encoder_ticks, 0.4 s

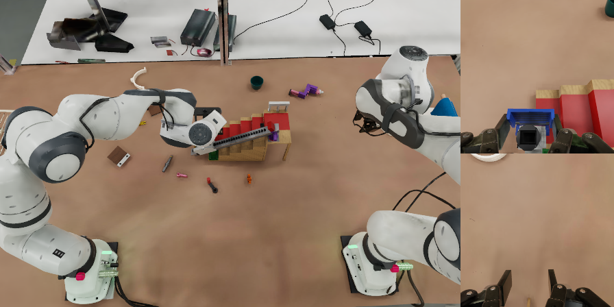R joints -12 -26 16 -144 8 119 82, 403 -484 286, 0 0 -100, -99 -12 1, 48. L joints -25 26 -24 -118 71 146 -102, 490 85 121, 54 0 -84, -2 -100 -1, 56. Camera -157 -10 1206, 44 0 -90, -2 -100 -1
1914,1754,2230,406,2141,3403,2982,48,1759,2344,1780,706,2853,3706,892,56

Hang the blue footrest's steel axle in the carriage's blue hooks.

1914,1754,2230,406,2141,3403,2982,48,1750,2363,1792,709,2884,3711,864,16
